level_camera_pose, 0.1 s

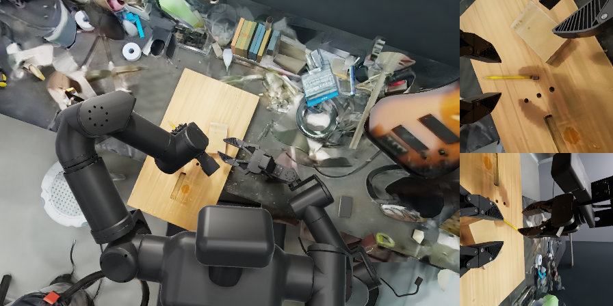R -16 1297 155, -86 30 41, 43 1 90, 39. L -152 1316 184, -17 97 17, -75 -1 -66, 55. Camera 1408, 0 99 10, 100 0 0
R496824289414530541543501590039 L462829296483597517425499434055

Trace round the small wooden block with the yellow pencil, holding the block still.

R497821289414530541543500590040 L462826296483597518425499434055
